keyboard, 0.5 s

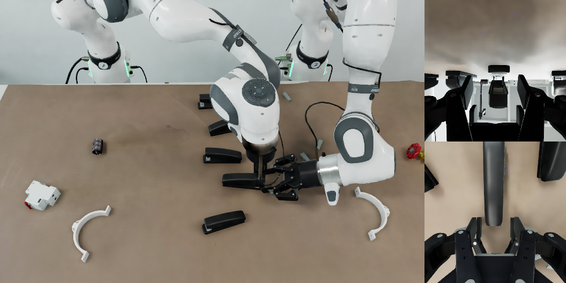R 151 828 473, 13 99 -1, 10 0 99, 58. L 169 865 473, -85 51 11, -12 1 -99, 59. Camera 891, 1 81 58, 100 -2 0

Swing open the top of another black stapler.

R> f5 s1 x13 L> a8 f5 x13
